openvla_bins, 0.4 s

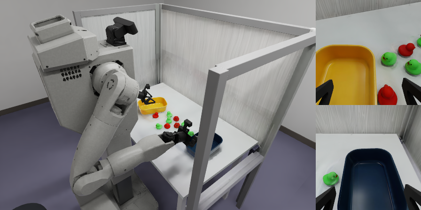R 212 178 1138, 77 -3 64, 58 44 -68, 89. L -44 -46 1522, 84 27 47, 28 53 -80, 89. Camera 966, 0 -83 -56

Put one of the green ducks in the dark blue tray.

105 152 82 128 128 128 252 138 151 102 133 172 181 234
